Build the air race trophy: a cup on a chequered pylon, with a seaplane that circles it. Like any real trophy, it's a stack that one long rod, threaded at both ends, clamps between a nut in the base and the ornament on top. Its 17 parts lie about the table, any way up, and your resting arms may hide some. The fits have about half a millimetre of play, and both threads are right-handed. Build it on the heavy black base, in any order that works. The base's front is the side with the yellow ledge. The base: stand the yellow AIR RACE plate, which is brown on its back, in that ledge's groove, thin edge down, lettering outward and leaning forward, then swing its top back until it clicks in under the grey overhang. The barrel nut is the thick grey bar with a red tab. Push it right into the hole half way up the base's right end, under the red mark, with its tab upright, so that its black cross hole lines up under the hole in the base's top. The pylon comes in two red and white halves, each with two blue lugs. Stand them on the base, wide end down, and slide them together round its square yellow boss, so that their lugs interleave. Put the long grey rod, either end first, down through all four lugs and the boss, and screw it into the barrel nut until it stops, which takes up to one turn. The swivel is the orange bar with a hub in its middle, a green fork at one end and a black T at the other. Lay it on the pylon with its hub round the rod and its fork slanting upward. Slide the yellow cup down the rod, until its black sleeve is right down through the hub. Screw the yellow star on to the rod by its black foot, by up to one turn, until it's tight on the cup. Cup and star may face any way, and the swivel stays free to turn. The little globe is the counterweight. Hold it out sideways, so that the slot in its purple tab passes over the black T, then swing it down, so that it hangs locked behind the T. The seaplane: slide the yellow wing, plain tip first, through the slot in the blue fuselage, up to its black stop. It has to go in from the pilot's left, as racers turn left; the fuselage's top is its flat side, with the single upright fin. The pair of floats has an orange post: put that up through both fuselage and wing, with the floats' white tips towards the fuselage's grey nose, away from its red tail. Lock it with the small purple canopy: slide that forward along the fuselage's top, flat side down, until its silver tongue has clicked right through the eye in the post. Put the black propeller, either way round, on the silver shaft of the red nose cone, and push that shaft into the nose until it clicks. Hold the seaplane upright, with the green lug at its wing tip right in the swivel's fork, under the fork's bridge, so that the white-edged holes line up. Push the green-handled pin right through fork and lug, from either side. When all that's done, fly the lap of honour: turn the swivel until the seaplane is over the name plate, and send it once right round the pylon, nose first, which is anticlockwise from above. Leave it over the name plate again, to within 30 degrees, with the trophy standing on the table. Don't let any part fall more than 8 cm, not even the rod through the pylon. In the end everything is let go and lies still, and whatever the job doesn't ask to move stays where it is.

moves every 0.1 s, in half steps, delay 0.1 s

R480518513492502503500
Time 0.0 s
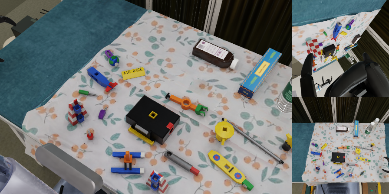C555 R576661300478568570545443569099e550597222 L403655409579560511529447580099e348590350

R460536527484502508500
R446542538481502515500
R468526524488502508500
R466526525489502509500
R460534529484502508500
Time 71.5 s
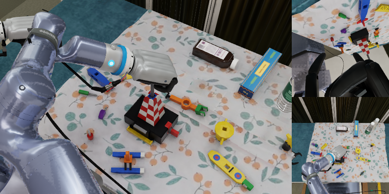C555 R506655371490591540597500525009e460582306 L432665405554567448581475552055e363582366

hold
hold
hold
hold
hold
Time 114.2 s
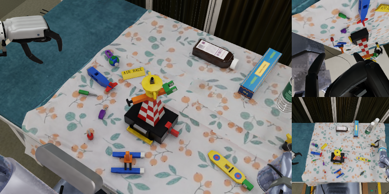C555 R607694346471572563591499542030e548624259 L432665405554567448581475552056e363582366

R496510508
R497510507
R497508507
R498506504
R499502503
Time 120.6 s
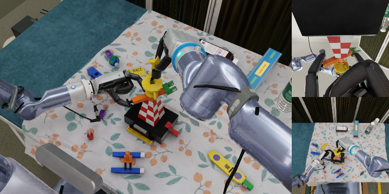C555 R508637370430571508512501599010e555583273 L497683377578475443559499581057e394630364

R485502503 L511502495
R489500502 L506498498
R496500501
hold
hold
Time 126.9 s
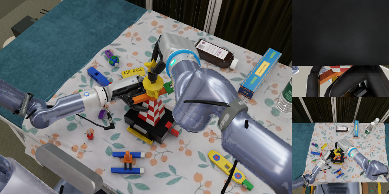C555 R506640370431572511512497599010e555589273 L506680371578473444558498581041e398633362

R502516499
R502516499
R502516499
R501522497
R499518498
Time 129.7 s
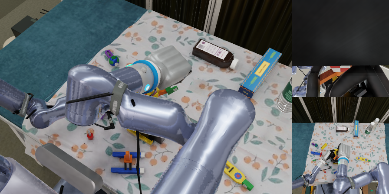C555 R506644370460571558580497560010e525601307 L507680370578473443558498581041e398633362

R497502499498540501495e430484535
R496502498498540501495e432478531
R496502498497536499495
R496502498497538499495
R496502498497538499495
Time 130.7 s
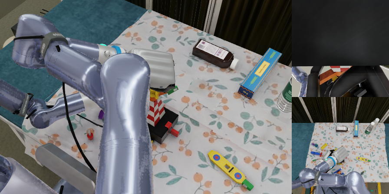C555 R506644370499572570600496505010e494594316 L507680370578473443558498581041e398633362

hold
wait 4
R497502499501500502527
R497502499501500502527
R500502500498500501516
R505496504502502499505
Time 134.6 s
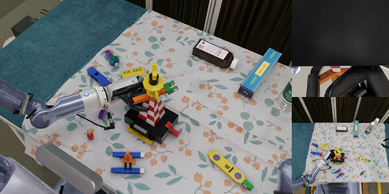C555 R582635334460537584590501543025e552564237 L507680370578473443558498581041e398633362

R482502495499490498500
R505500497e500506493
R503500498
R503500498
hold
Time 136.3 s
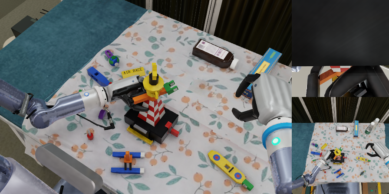C555 R546627340439569539522467592025e548582222 L507680370578473443558498581041e398633362

R454438543532460462500
R445436537533458466500
R437434532535458474500e478656568
R426430533537456476500e486600584
R422450521532452476500
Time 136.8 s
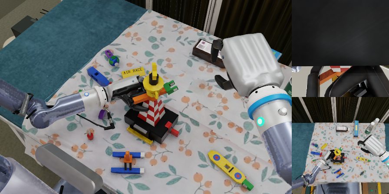C555 R533612350450577540474443578025e546618230 L507680370578473443558498581041e398633362

R423468511528450474500
R422484499525448473500
R421494493523446473500
R427510498519448471500
R434520506518450466500
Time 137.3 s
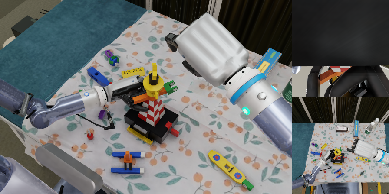C555 R515610351455581536430442543025e547624251 L507680370578473443558498581041e398633362

R457548526508456458500
R477572544500462450500e527430595
R486588555497464445500e517420604
R487588552496462447500
R487586552497460449500
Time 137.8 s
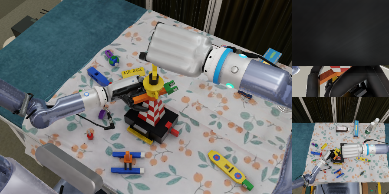C555 R509627362482594528403478511025e549612275 L507680370578473443558498581041e398633362

R485586553497458449500
R488550529497474471500
R491512504494492492500
hold
hold
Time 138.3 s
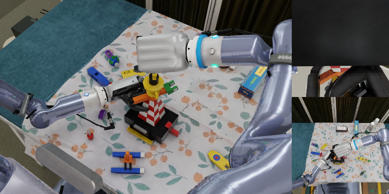C555 R507638369498597525400500494025e542601293 L507680370578473443558498581041e398633362

hold
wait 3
R499510503
R499518506500502500500
R499522506
R499512503
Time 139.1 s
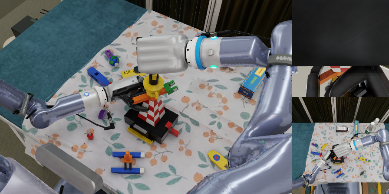C555 R507640369499597525400500494025e542601293 L507680370578473443558498581041e398633362

R499512503
R499512506500502500500
R499516506
R499516506501504502500
R499512503
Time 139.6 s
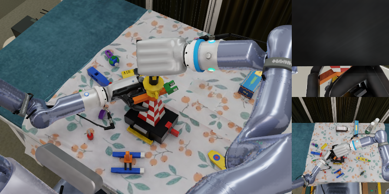C555 R507643370499597526400500496025e542603294 L507680370578473443558498581041e398633362

R500506500500502500471
R500500500500500500471
R500502500500500500492
R500502500500500500495
R500502500500500500495
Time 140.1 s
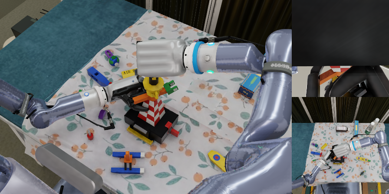C555 R507644371499597526400500496009e543605291 L507680370578473443558498581041e398633362

R500502500500500500495
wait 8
R502500499500516500496
R502502499500532500496
R503502498502538499496
R503502498502540499496
R503502498502540499496
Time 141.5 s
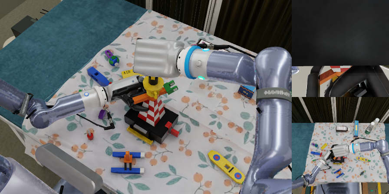C555 R507644371505597524402499522009e548612279 L506680371578473443558498581041e398633362

R502502496502538499496
R502502496502538496496
R502502496502538496496
R502502496502536496496e524464467
R502502496502536496496e522460483
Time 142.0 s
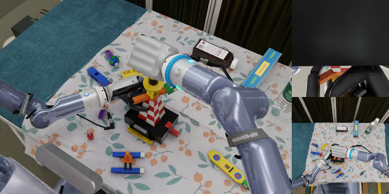C555 R507644371512597520417498556009e550616268 L506680370578473443558498581041e398633362

R501502494503536493496
R499502496502534492496
R501502497500536493496
R501502497499538496496
R501504497499538496496
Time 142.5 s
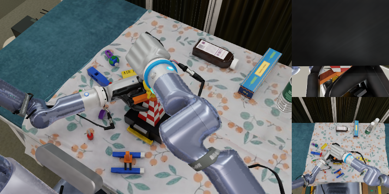C555 R507643370519597516441499580009e545621271 L507680370578474443558498581041e398633362

R499504496499538498496
R499504496499540498496
R499504496497540499496
R498504497496540498496e495424590
R498504497496540498496e514370604
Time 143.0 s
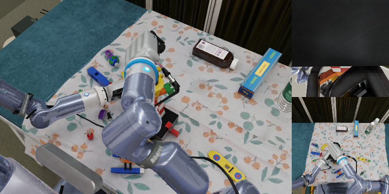C555 R507644370520598508475497597009e532626287 L506680370578474443558498581041e398633362

R499502496495534489496
R501502494496536491496
R499504496498522497496e465470541
R499504496498506497496
R499504496
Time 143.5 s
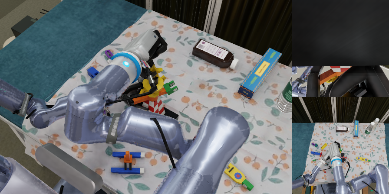C555 R507643370525597502496499600009e528610303 L506680370578474443558498581041e398633362

R499504496
R499504496
R499504496
R499504496
R499504496
R499504496497500499528
R499504496497500499528
R499504496498500501516
hold
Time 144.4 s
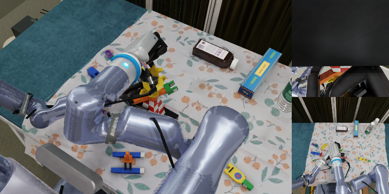C555 R507644369525597501497500600025e527610303 L506680370578474443558498581041e398633362

hold
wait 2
R496482501
R491464501
R487454502e496444522
R486456500e497432521
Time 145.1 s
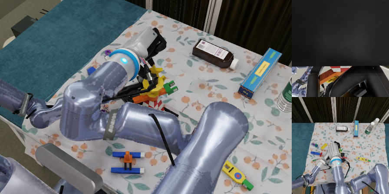C555 R505639369524597501497500600025e530607302 L506680370578474443558498581041e398633362

R506478498495490518500
R522502497492482542500
R535508496492490553500
R528504498493498555500
R512504504497502557500
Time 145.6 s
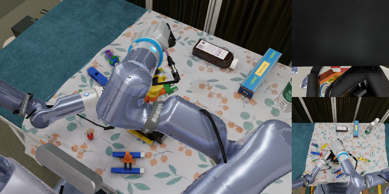C555 R509638369493600496488503599025e542604292 L506680370578474443558498581041e398633362

R506504506498508559500
R501504504497508557500e522530447
R502504506496508558500
R502502503497506536500
R501500502501504512500
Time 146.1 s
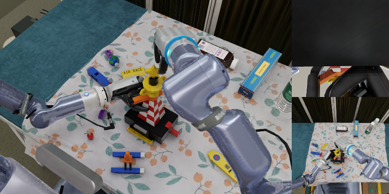C555 R511639370450587496494501600025e548610280 L506680370578474443558498581041e398633362

R494498502
hold
hold
hold
R494510499
R492516498
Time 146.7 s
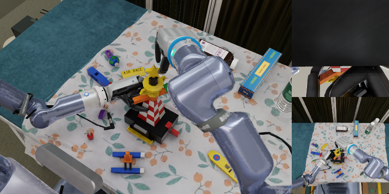C555 R510639370450586497494500600025e548612279 L506680370578473443558498581041e398633362

R489518498
R493510500
R494508499
R493510500
R492514498
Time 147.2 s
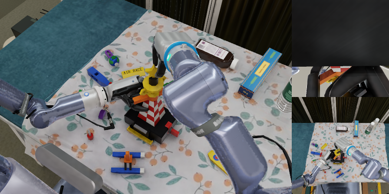C555 R508642370450586497494500600025e547614279 L506680370578473443558498581041e398633362

R492514498
R494510499
R496504501500500500471
R498500501500500500471
R500500500500500500492
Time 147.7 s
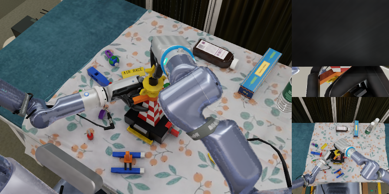C555 R507644370450586497494500600009e546616279 L506680370578473443558498581041e398633362

hold
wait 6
R500500500500516500496
R500500500498532501496
R499500498499538498496
R499500498501538497496
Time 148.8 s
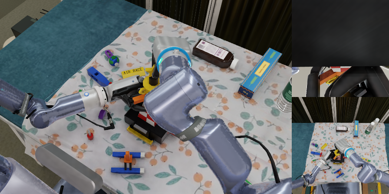C555 R507644370448585506513501599009e542616284 L506680370578473443558498581041e398633362

R499500498499538496496
R499500498498538497496
R499500498498540497495
R499500498501540497495e463464556
R501500497501538497495e463454553
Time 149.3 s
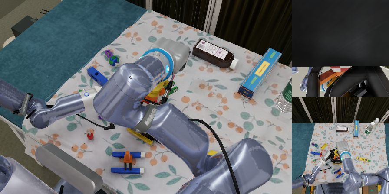C555 R506644370453585524548501588010e531615297 L506680370578473443558498581041e398633362

R501500497497536495495
R501500497498538497495
R501500497499540498495
R501500497499540498495e447460540
R500500500500500500495
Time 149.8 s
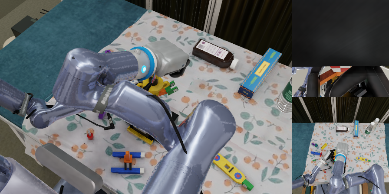C555 R506644370464585538575501567010e521609307 L506680370578473443558498581041e398633362

R500500500500500500495
R500500500502510503495
R500500500500508500495
hold
Re496512498
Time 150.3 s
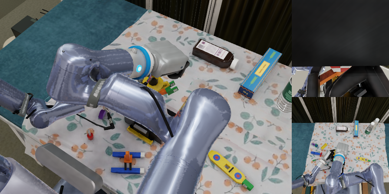C555 R506644370464585538574501567010e519606309 L506680370578473443558498581041e398633362

Re496512498
hold
hold
hold
R500500500500500500527 L499500503500500500527
R500500500500500500527 L499500503500500500527
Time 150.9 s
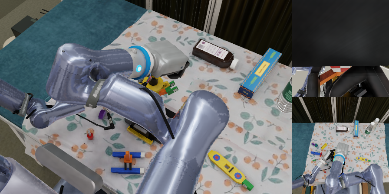C555 R506644370464585538575501567012e519607309 L506680370578473443558498581041e398633362

R500500500500500500515 L499500503500500500522
R502500499500500500505 L503498493502502499507
L502498492
L503498493
L502498496
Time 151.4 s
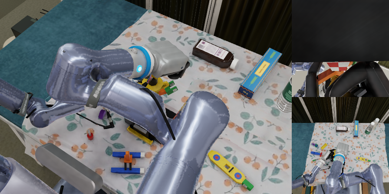C555 R506644370464585538575501566025e519606309 L506680371578474444558498581055e398632362

R506486494 L486504507
R511470488 L468510521
R518462483 L457516533
R517462482e527448501 L457516533
R550484467487480502500e585446462 L457518555522500519500
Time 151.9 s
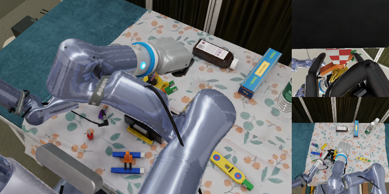C555 R509638367463584539575502566025e526603304 L500682376578473443558499581055e396629364

R588502451471458500500 L458518581542500534500
R607516441474458505500 L457510598547500538500
R598518442483458507500 L460512592547502541500
R585534433502468506500 L459514590547504541482
R578544429522478507500e568558296 L460512592544504540482
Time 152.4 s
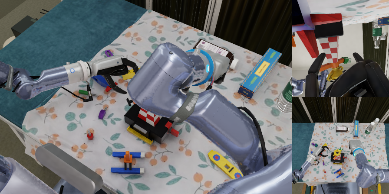C555 R531642353455589509545514588025e548602277 L489687397577525441563486576054e392618371

R572554421528480506500e527572263 L460514592543506543491
R574554419528482503500 L459512590543508543500
R571554419531484506500 L459512590543510543500
R569552420532484508500 L457516591543510546500
R571554416532482508500 L458514593541512547500
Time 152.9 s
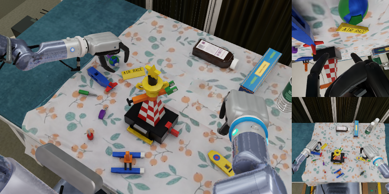C555 R547655335450585520527493596025e550610230 L479691420552573456575484564043e394607376

R555552432531484511500 L460514592538514547500
R567536431526492507500e524342482 L475508555523508528500
R598528420528488503500e542354534 L475508553523510528500
R589516428521488498500e535396542 L481508537516508521500
R590516416523472494500e534454559 L476508557524510529500
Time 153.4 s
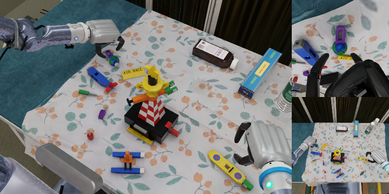C555 R559663324443577529519478596025e549593219 L472693436526593473584492554043e401603378

R555510439516476494500 L483510536517508522500
R517508464505482497500 L491502516507502510500
R493500493502492499500
R495498503
L498498504
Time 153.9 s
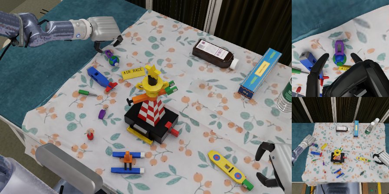C555 R565664316441576527508472596025e552589224 L470695440516596479586497551043e404603378

hold
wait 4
L503514498
L504524495
L505526489
L504522492
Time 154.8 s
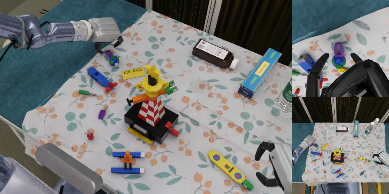C555 R565664316441576528508472596025e552589224 L470698440516597479586497551043e405606377

L504520495
L504520492
L504518492498502501500
L501516494
L502512496
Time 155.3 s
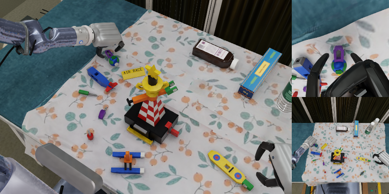C555 R565664316441576528508472596026e552589224 L470702439515596479586498551043e407609376

L506512494
L504508495
L504504495
L502502496500500500460
L502502496500500500460
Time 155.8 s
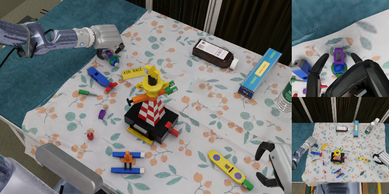C555 R565664316441576528508472596026e552589224 L471703439515597479586498551019e408610375

L502502496500500500485
L501502497500500500485
L501502497499500498485
hold
hold
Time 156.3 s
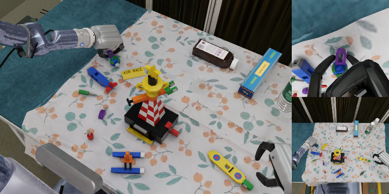C555 R566664316441576528508472596026e552589224 L471703438516596479586497551020e407610376

hold
hold
hold
L500476500
L499450498
L504418495488494493490
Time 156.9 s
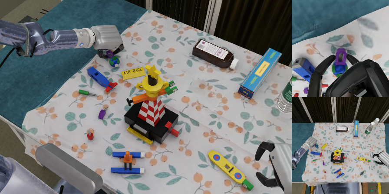C555 R565664316441576528508472596026e552589224 L471699437514597479587498550020e405605377

L507404486478488488490
L509392474470484484490
L513386465462482480490
L510388462461480481490
L508392461463480484490
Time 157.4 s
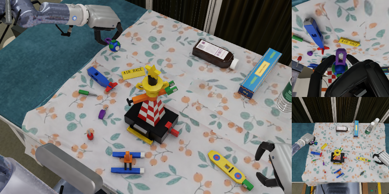C555 R566664316441576528508472596026e552589224 L473674429533583455578503562020e395587379

L508426454454474482490
L509456453451472480490e441524491
L507480445445468479490e461516492
L508482444445466479490e487480494
L512478446449466481490
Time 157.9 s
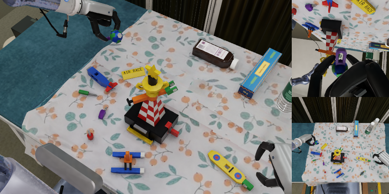C555 R566664316441576528508472596026e552589224 L475663416560549437561523576020e386582377

L516472448452466482490
L512476446451466485490
L513476448451464485490
L513478448452462486490
L515476447453462488490
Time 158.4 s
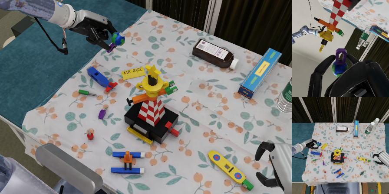C555 R566664316441576528508472596026e552589224 L479658402585510449540552576020e388572375

L515474447453462488490
L515474447455460490490
L515476447454458492490
L517474446454458492490
L516474448454456492490
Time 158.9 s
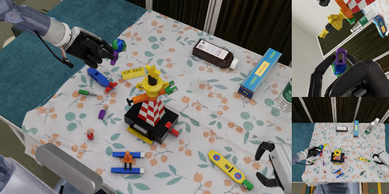C555 R566664316441576528508472596026e552589224 L482653387598487485519579558020e396560372

L515476447455454494490
L515482447457454497490
L515488447457454497490
L515530447458454499490
L515570447460454501490
